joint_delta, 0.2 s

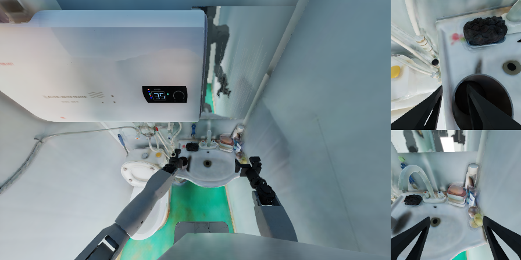R joints 30 -3 -2 125 -5 -26 1, 452 -233 401, 93 3 -36, 2 -100 -3, 89. L joints 2 30 -31 -90 38 31 -21, 562 196 197, 69 -7 -72, -18 -98 -7, 41. Torso joints -170. Base. Camera 156 59 1021, 66 0 -75, 0 -100 0

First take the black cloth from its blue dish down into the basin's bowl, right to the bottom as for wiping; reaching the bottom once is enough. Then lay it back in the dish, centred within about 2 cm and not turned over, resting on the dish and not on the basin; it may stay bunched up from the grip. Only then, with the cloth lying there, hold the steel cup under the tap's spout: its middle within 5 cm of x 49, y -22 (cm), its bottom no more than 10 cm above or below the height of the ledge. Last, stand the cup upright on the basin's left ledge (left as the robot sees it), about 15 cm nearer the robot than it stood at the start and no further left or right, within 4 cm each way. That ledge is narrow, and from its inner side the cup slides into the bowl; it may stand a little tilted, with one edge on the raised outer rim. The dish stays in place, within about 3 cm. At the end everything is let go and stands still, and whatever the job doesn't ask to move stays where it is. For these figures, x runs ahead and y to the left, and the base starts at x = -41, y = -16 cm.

L500500500501500500500501 B500500500
